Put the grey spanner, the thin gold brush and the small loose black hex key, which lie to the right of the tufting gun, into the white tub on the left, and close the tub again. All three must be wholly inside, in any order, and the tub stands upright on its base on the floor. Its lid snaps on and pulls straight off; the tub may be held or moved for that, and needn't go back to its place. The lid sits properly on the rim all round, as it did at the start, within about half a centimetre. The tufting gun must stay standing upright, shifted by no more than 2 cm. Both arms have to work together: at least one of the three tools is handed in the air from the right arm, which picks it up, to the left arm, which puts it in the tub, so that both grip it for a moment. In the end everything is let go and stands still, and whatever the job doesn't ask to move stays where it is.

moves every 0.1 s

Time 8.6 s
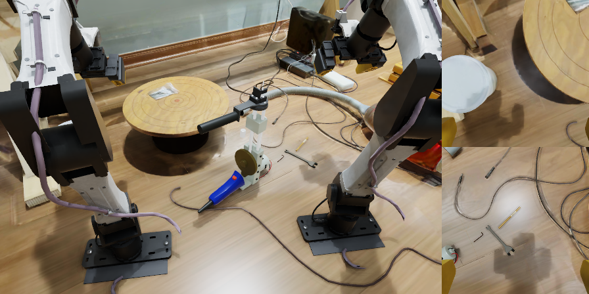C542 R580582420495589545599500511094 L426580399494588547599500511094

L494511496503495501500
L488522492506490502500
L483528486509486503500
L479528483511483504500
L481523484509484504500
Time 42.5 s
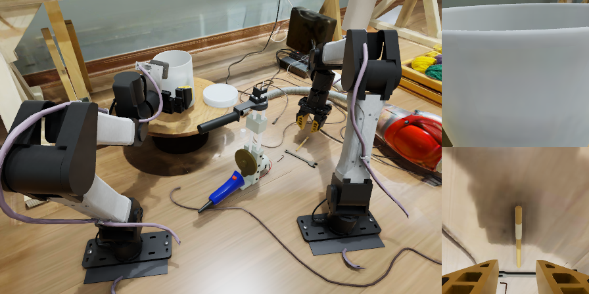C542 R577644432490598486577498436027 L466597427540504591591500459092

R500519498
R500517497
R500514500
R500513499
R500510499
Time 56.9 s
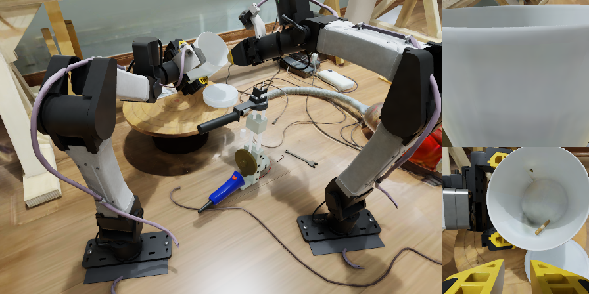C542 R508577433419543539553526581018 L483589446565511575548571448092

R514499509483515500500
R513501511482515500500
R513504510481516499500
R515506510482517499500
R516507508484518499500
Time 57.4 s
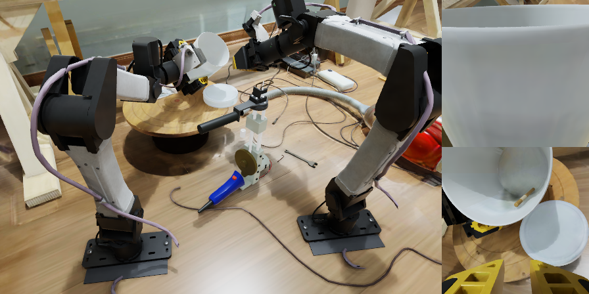C542 R512585433428558539567544560018 L483589446565511575548571448092

R517508507484518498500
R518510506483518497500
R518511506483519497500
R518510505484519497500
R518509504485519497500
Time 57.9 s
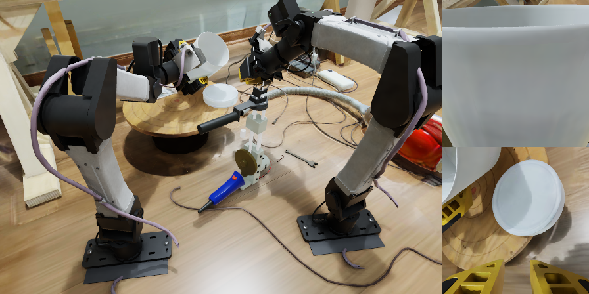C542 R519596431441573535580551531018 L483589446565511575548571448092

R518509504485519497500
R520512503486520497500
R521514502486520496500
R523518498486520494500
R524524496485521493500
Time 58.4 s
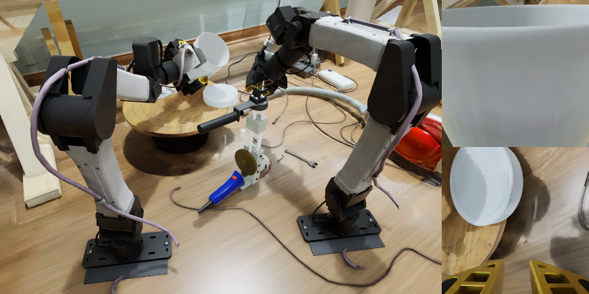C542 R526604428453583530587549501018 L483589446565511575548571448092

R525528494485521492500
R526530492484521491500
R526531491483521491500
R526529491484522492500
R528530490485522490500
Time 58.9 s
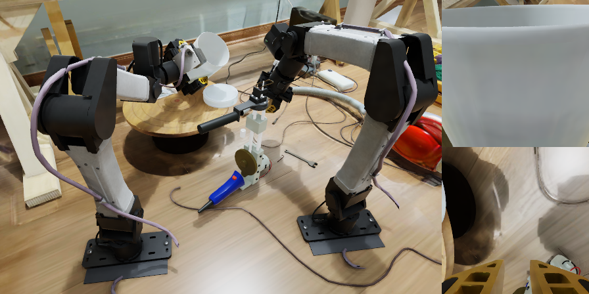C542 R534616422469593520589536470018 L483589446565511575548571448092

R529530488486522489500
R529530487487522488500
R530530486488522487500
R530529485488522486500
R530528485489521486500
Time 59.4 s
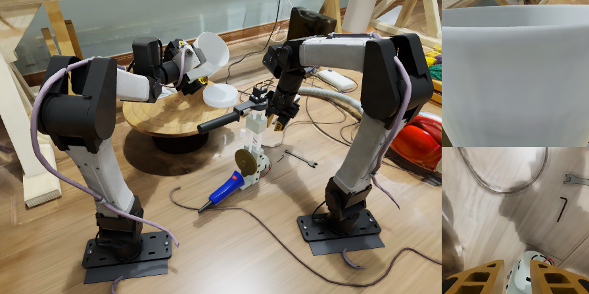C542 R543628415488599507582514444018 L483589446565511575548571448092

R523519490492516490500
R520517492494514491500
R518515493494513492500
R518516493494512492500
R515512495495510494500
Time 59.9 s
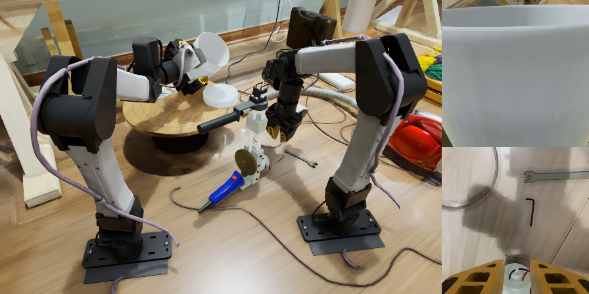C542 R548635410498600499573501431018 L483589446565511575548571448092

R512510497497506496500
R509509499499504497500
R508510500500503498500
R507509501
R507509501
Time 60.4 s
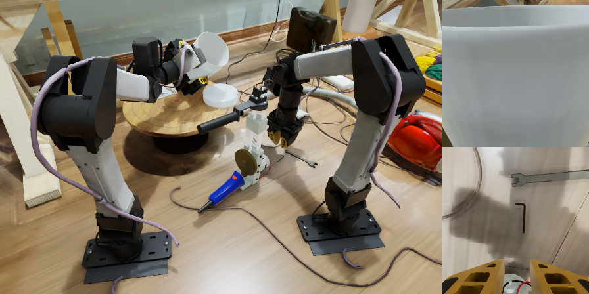C542 R549639409499600498570499429018 L483589446565511575548571448092

R506508501
R506508501
R506505501
R506502501
R506501502
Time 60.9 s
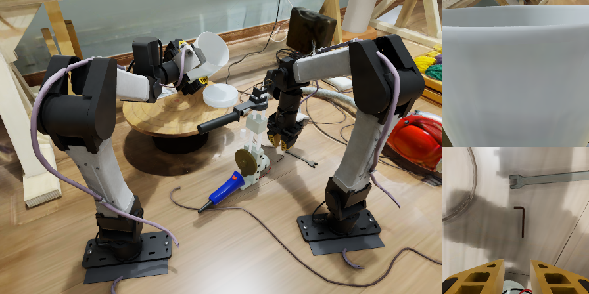C542 R550641409499600498570499429018 L483589446565511575548571448092

R506500502
R506500502
R506500502
R504500501
R503500501
hold
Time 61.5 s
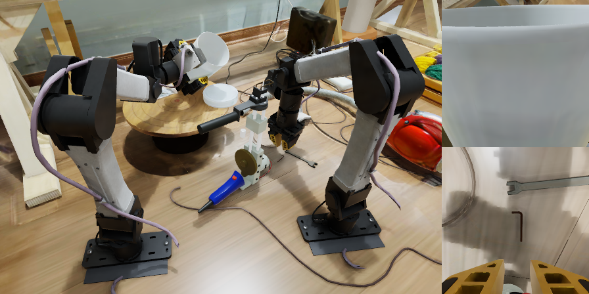C542 R551641409500600498569498428018 L483589446565511575548571448092

hold
hold
hold
R500511499
R500520499
R501521497
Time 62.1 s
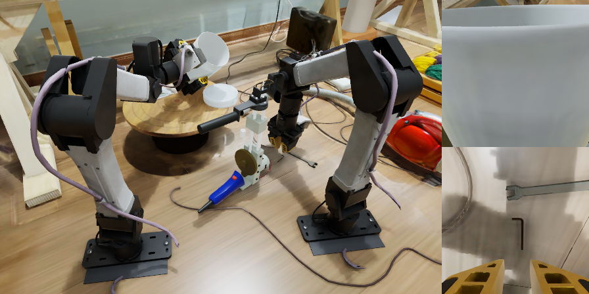C542 R551645409501600498569498428018 L483589446565511575548571448092

R501519497
R500516500
R500515500
R501511499
R500508499
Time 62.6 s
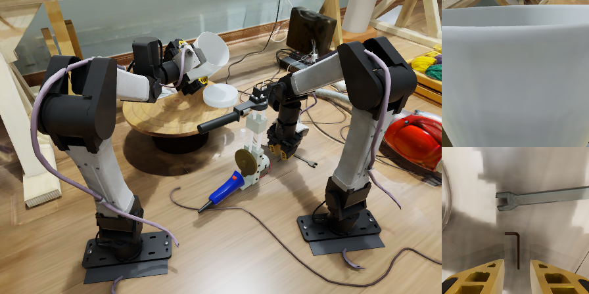C542 R552652409501600497569498428018 L483589446565511575548571448092

R500508500
R500508500
R500509500
R499509501
R500507500
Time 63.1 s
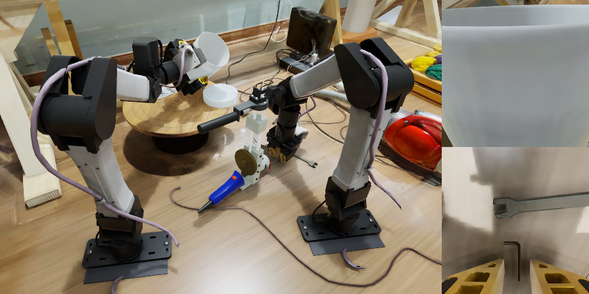C542 R552654409501600498569498427018 L483589446565511575548571448092

R500506500
R500506500
R500506500499500500495
R500506500499500500495
R500506499499500499493
R501506499499500499494
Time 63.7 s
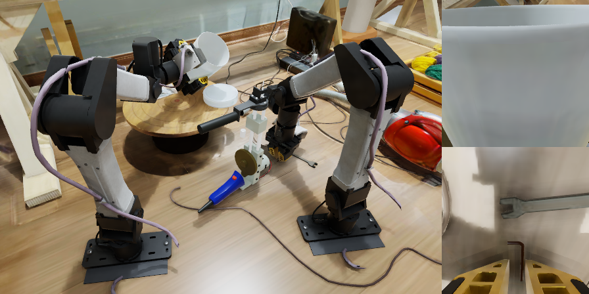C542 R551654409500600499569499427011 L483589446565511575548571448092

R502506498499500499495
R503506497498500498495
R503506497498500498495
R502506497498500498495
R502506497498500498495
R502506497498500498506
R502506497
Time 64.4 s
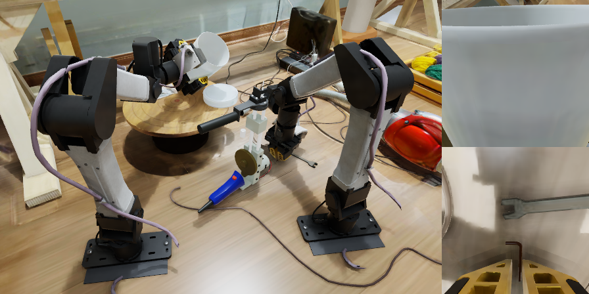C542 R551654410500600499569500427006 L483589446565511575548571448092

R502506497
R502506497
R502506497
R502506497
R503506497
R502506497
R502506497
R502506497
R502506497
R502506497
R502506497
R502494497
R502483497
R500464501500499499500
R493445512504498502500
R482438526511491506500
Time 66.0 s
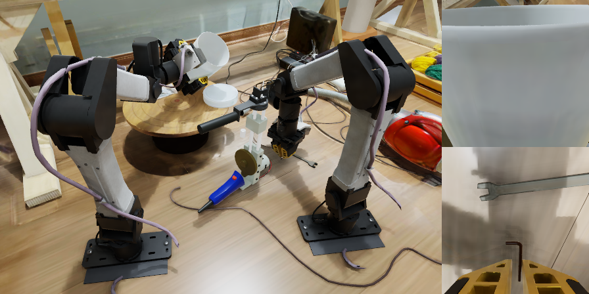C542 R553648406504599490569490428006 L483589446565511575548571448092

R475438533515484509500
R472443533514477509500
R470444529513474509500
R466445528513472509500
R465447526512471509500
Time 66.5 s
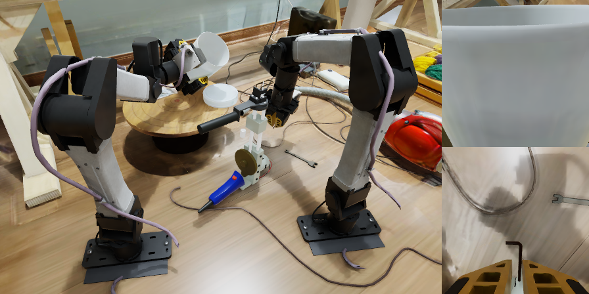C542 R544626421495600508584508446006 L483589446565511575548571448092

R466451522511470508500
R468453519511470507500
R468453516512470506500
R467452516512470506500
R467452513512470506500
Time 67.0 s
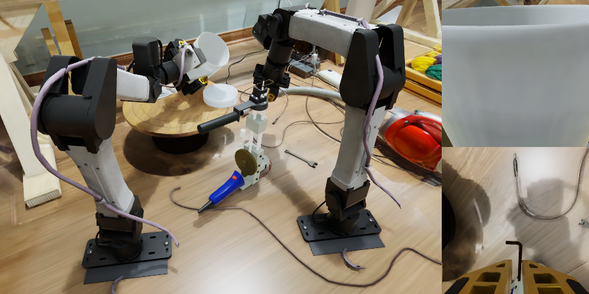C542 R536612431488598517595516475006 L483589446565511575548571448092

R468452512513470506500
R469453509513471506500
R470455507514471505500
R471457504514471505500
R472458501515471504500
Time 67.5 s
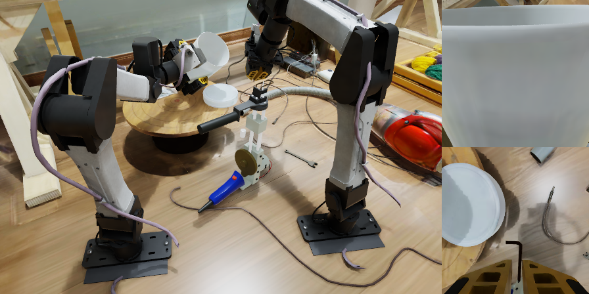C542 R526595439476593528597521512006 L483589446565511575548571448092

R472457500515471504500
R472456498515471503500
R473458497516471503500
R474461495516471503500
R476463492516472502500
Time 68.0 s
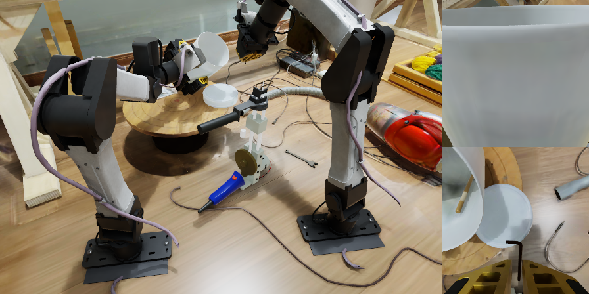C542 R518581442466587536588516544006 L483589446565511575548571448092

R477463491517472502500
R477464489518472502500
R478463488518472502500
R479465488516475502500
R481467489515478503500
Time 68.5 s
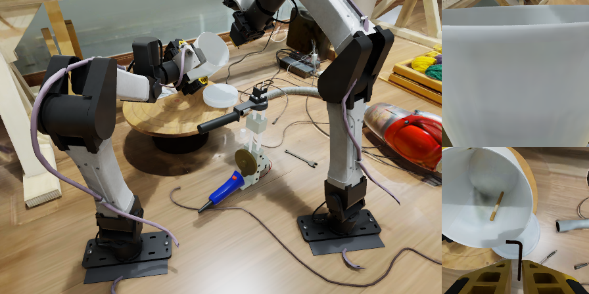C542 R511570442456580542573504568006 L483589446565511575548571448092

R485478489509484502500
R489485490505488502500
R490488490503491503500
R491489490503493503500
R492489490502494504500
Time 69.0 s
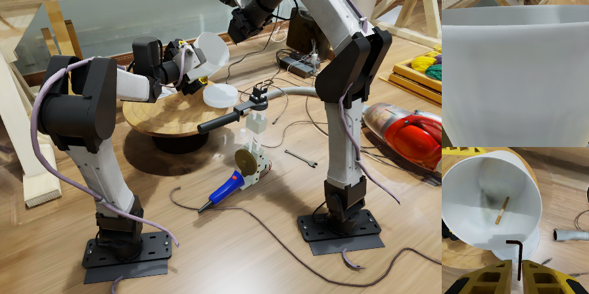C542 R509569442454578542567500574006 L483589446565511575548571448092

R493489490502495504500
R494489491502496503500
R497490493502497503500
R499491495502498502500
R501491496
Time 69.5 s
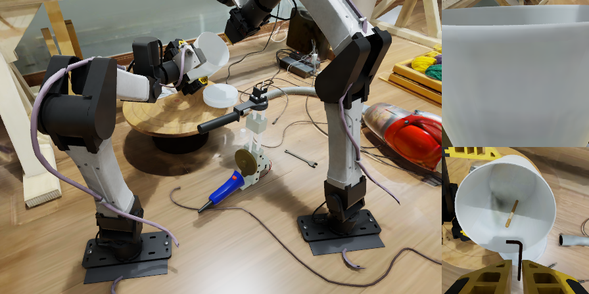C542 R507568440450577540563501577006 L483589446565511575548571448092

R502492498
R502494498
R502495499
R501497499
hold
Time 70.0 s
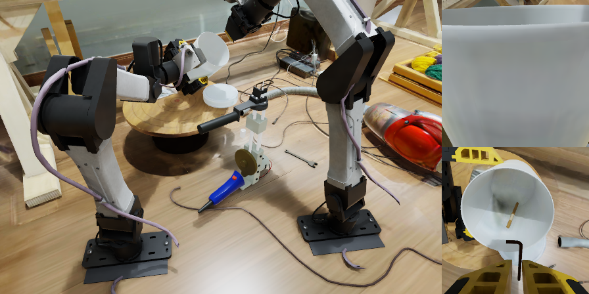C542 R507566439449576541563501577006 L483589446565511575548571448092

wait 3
R500502501
R500502501
R500502501
R500503501
R500504501
R500504501
R491513504
